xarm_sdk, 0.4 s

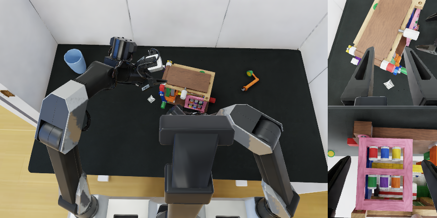R 333 -67 77, 69 -17 -70, 24 97 0, 94. L 395 56 260, 27 -77 -57, -96 -19 -21, 40. Camera -30 40 968, 39 1 -92, 1 -100 -1
right.set_servo_cartesian([333.0, -66.5, 76.6, -179.6, 45.3, 166.7])
right.set_gripper_position(846)
left.set_servo_cartesian([395.3, 55.7, 259.6, -160.0, -52.5, -95.1])
left.set_gripper_position(359)

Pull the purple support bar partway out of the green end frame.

right.set_servo_cartesian([333.1, -66.7, 76.5, -179.6, 45.3, 166.7])
right.set_gripper_position(850)
left.set_servo_cartesian([465.4, 54.0, 247.3, -122.9, -49.5, -132.4])
left.set_gripper_position(375)
